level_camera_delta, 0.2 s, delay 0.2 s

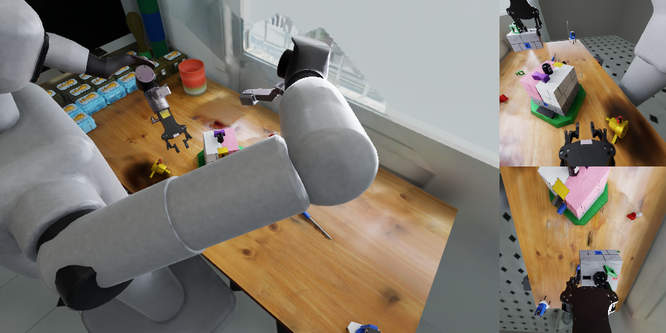R 101 548 484, -2 100 0, 56 1 83, 31. L -237 676 627, 45 64 -62, -81 -1 -59, 29. Camera 735, 0 78 62, 100 0 0

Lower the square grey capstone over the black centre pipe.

R459477517500478498469 L500500500500500500501
